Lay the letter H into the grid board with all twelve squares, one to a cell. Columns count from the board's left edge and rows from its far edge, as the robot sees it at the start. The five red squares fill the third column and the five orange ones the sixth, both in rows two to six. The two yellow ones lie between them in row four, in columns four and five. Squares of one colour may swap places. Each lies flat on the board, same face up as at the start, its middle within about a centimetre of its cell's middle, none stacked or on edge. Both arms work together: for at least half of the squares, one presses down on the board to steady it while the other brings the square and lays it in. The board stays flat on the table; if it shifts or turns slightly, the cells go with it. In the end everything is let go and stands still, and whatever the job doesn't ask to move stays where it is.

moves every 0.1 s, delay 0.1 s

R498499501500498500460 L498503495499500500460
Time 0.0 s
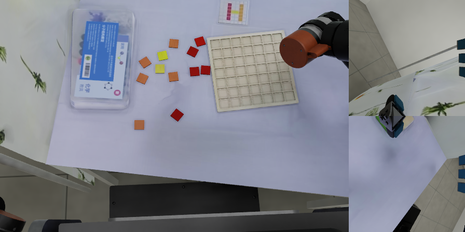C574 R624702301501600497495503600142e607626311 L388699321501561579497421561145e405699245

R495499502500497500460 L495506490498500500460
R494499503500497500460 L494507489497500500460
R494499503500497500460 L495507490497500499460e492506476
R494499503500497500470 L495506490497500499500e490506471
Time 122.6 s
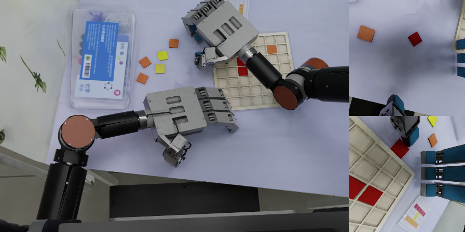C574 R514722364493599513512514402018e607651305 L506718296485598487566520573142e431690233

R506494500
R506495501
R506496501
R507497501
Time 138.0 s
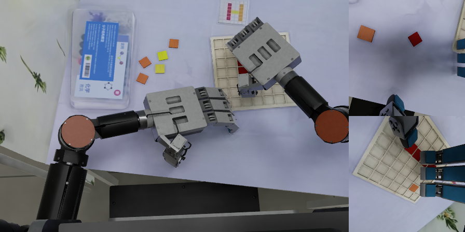C574 R546714342531595506504505400017e625634311 L506718296485598487566520573142e431690233

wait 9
R499502499e498499500
R497507497500499501500e491495501
R496512496500498501500e482490502
R498513497501497500500e476486501
R500512501503496500500e472484500
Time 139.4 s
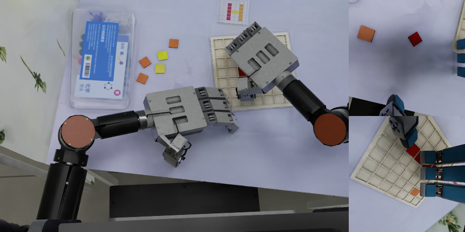C574 R545718340529596505505504400017e620632311 L506718296485598487566520573142e431690233

R501508507504496500500e471483499
R502503511505495501500e472483497
R503499514506495501500e476485496
R502496514505496500500e482489497
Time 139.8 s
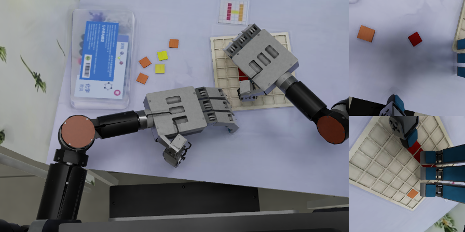C574 R545721345526596514512511401017e608625310 L506718296485598487566520573142e431690233

R501496508503497500500e489493498
R500498503e496497499
hold
hold
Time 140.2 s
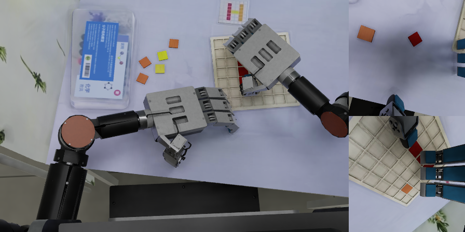C574 R545720347525595517514514402017e604623309 L506718296485598487566520573142e431690233

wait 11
R500505501
R500510502
R500507501
R502503500
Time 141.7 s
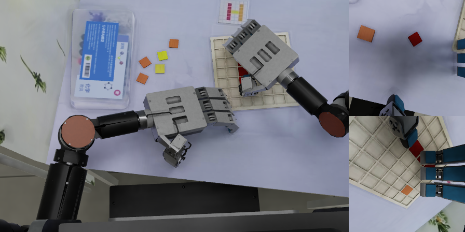C574 R545722348525595517514514402017e604624309 L506718296485598487566520573142e431690233

R503501500
R503501500
R504501500
R503498500
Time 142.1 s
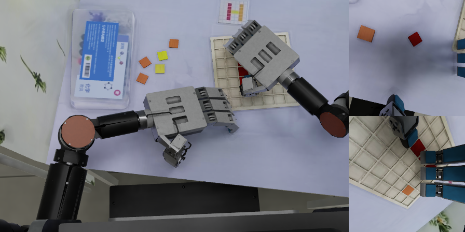C574 R546723347525595517515514402017e604624309 L506718296485598487566520573142e431690233

R501496500
R497492499
R494489497e503493501
R493489496e503494501
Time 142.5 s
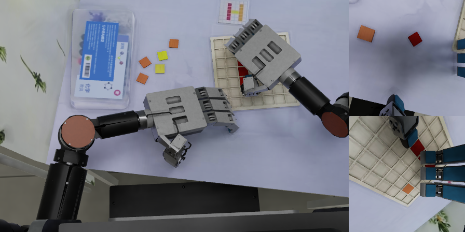C574 R545719347525595517515514402017e605622309 L506718296485598487566520573142e431690233

R494489496
R494488496
R496492497
R498497499
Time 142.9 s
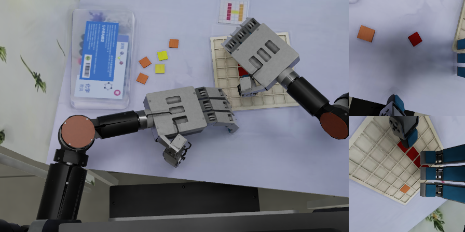C574 R543715345525595517514514402017e605620309 L506718296485598487566520573142e431690233

hold
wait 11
R497499504e501499500
R491498515499497501500e504497501
R488495528498495502500e507494501
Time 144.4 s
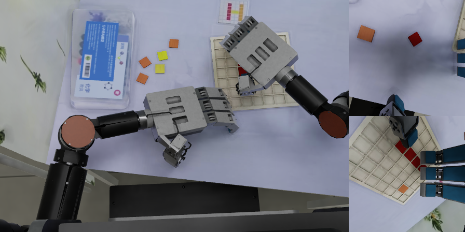C574 R541715346525595517516513402017e605619309 L506718296485598487566520573142e431690233

R493492537498496500500e509493501
R499492537499497499500e509494501
R502493525e505496501
R502497510e502498500
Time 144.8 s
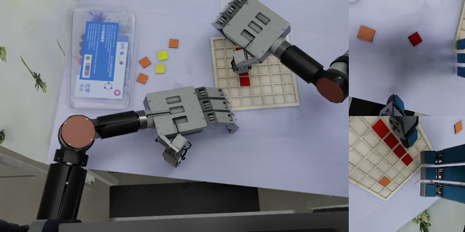C574 R538713360524596515521510403017e608617310 L506718296485598487566520573142e431690233

R501500502
hold
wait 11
R496500498e499499500
R483499494499497501500e498502500
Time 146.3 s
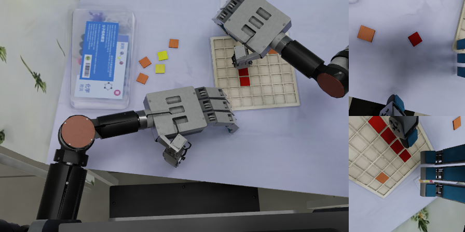C574 R538712361524596516521511403017e608617310 L506718296485598487566520573142e431690233

R468498489497493502500e498506501
R459496486497490504500e497509501
R454494486497490505500e496513501
R454493488498490503500e496515501
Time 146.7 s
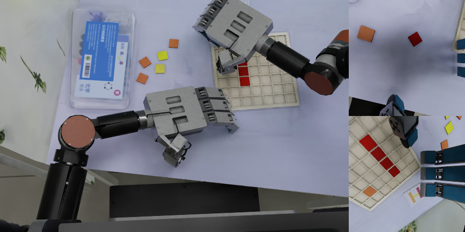C574 R524711356518597514532508406018e607620310 L506718296485598487566520573142e431690233

R459493492498491502500e497517501
R467494498499493502500e497518501
R476497505499496501500e497519500
R486503510499499498500e498519499
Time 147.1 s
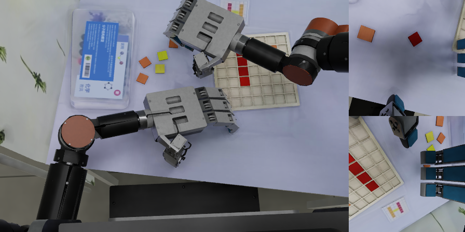C574 R508709353515598514544506410018e606627310 L506718296485598487566520573142e431690233

R495507513499501497500e498518499
R500510513498502497500e499517499
R505511512498502497500e499514498
R506510509498502497500e500510499
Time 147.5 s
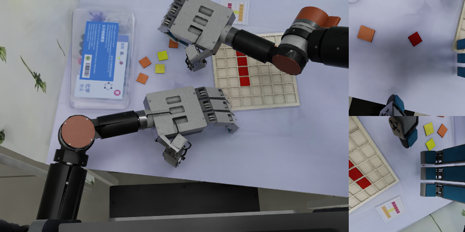C574 R507713359520597511543501410018e605635310 L506718296485598487566520573142e431690233

R504506506e499506499
R500501502e500502500
hold
hold
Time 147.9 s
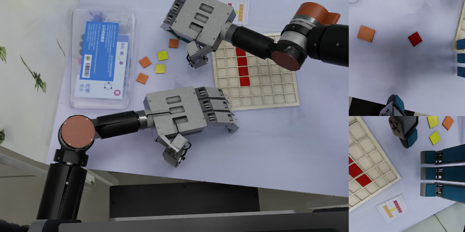C574 R508715360522597510542500409018e605637310 L506718296485598487566520573142e431690233

hold
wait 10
R500500500500500500540
R500500500500500500540
R500500500500500500536
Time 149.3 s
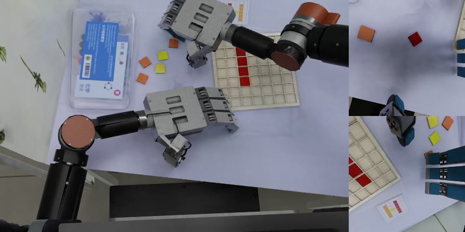C574 R508715360522597510542500409047e605637310 L506718296485598487566520573142e431690233

R500500500500500500522
R500500500500500500509
hold
hold
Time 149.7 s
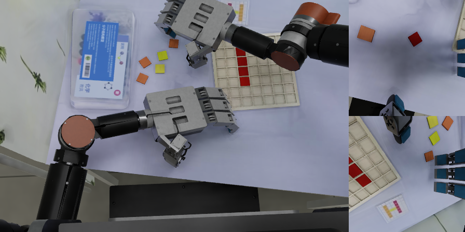C574 R508715360522597510542500409074e604638309 L506718296485598487566520573142e431690233

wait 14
R498506501
R495511502
R494511502
R497509501
R499507500e489495498
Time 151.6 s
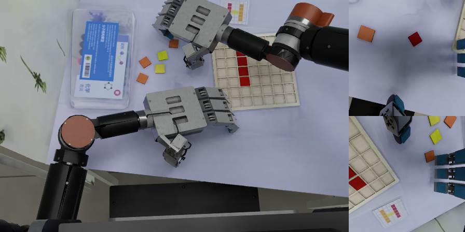C574 R506719361522597510542500409074e601639308 L506718296485598487566520573142e431690233

R500504500e490492498
hold
R505500498
R509500495
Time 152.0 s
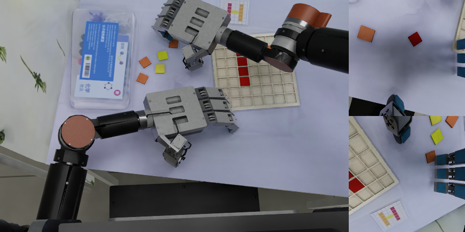C574 R506720361522597510542500409075e599638308 L506718296485598487566520573142e431690233

R512501494
R513501494
R513501494
R512501494e510494502
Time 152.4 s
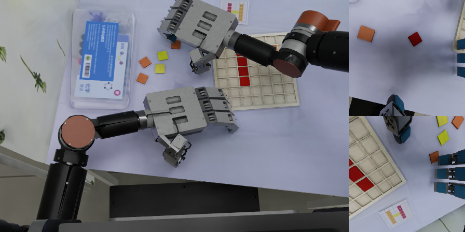C574 R511720358521597510542500409078e605637309 L506718296485598487566520573142e431690233

R511501494e509493502
R513501494
R513501493
R513501494
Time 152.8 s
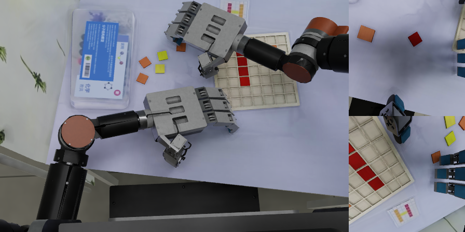C574 R516720356521597510542500409079e610636310 L506718296485598487566520573142e431690233

R513501494
R508501496
R509501496
R512501494
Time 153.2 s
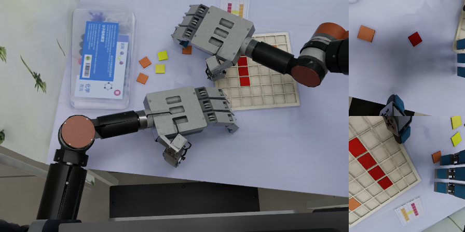C574 R521719353521597510542500409079e615635311 L506718296485598487566520573142e431690233

R513501493
R513501493
R513501494
R508501496
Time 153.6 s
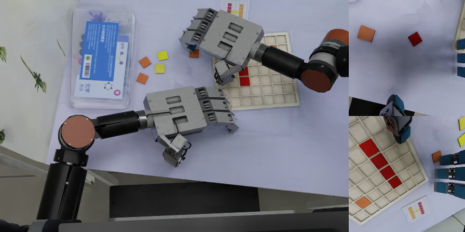C574 R526719351521597510542500409080e620634311 L506718296485598487566520573142e431690233

R503501498
hold
R501497500
R501493500
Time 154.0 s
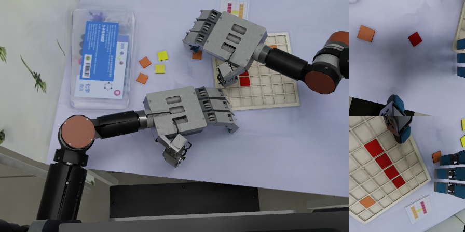C574 R527719350522597510542500409078e621634311 L506718296485598487566520573142e431690233

R496495504501503502460
R491500509501505505460
R490503508500504505487
R490502508501504505484
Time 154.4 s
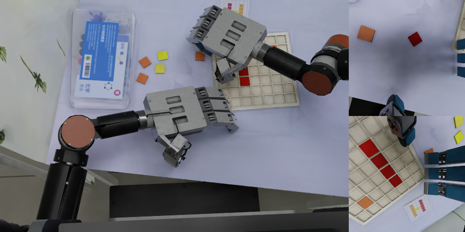C574 R524718353517598510537503407024e620636311 L506718296485598487566520573142e431690233

R490501508501505505500
R490502507501505505500
R489502507501504505500
R490502508501504505500
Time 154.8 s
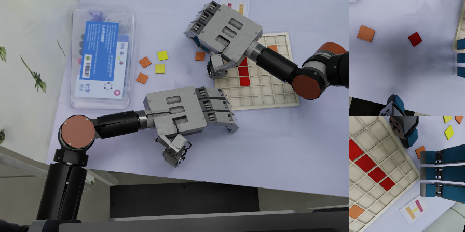C574 R519719357510599510529507405017e617642310 L506718296485598487566520573142e431690233

R494501504500503503500
R495502503500502502500
R493501506501503504500
R493501506501503504500
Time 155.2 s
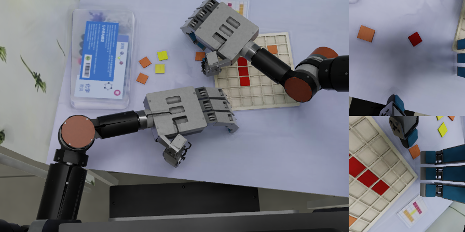C574 R516719359505599511524509403017e614646309 L506718296485598487566520573142e431690233

R494501505501503503500
R494501504500503503500
R494501504500502503500e490502498
R496501503e491500499
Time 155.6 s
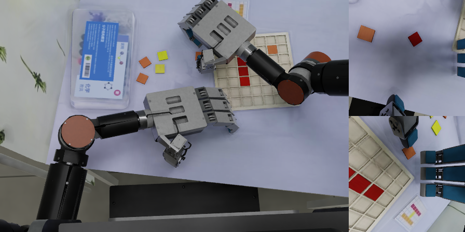C574 R514720361501599511520511403017e611649307 L506718296485598487566520573142e431690233

R497501502501501501500
R496500503500502502500
R496501503500502502500
R497501503
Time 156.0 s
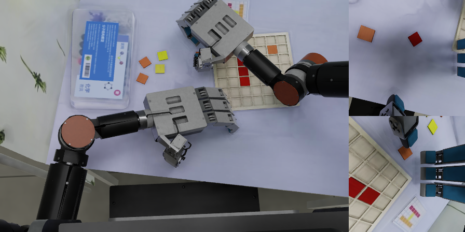C574 R512720362498599512517512402017e608650306 L506718296485598487566520573142e431690233

R497501502500501501500
R497500502500502502500
R497500502
R498500502
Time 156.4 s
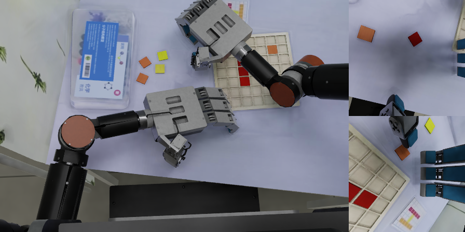C574 R511720363497599512515512402017e607651306 L506718296485598487566520573142e431690233

R498500501501501501500
R498500501
R498501501
R499500502500501501500
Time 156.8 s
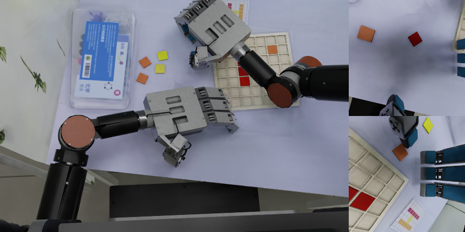C574 R510720364496599513514513402017e605652305 L506718296485598487566520573142e431690233

R499500501
R498501501500501501500
R498500502
R498500501500501501500
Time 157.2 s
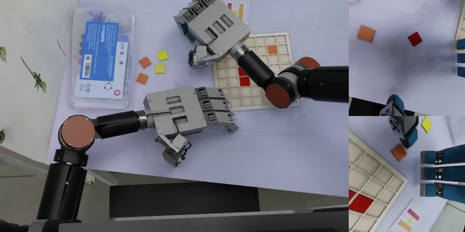C574 R509720365495599513512513402017e604653304 L506718296485598487566520573142e431690233

R498500501
R498501501500501501500
hold
hold
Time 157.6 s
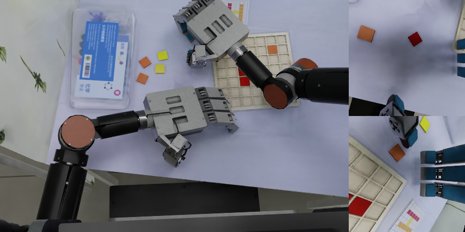C574 R509720365494599513511514402017e603654304 L506718296485598487566520573142e431690233

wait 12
R498505501
R495511502
R495510500
R498506499
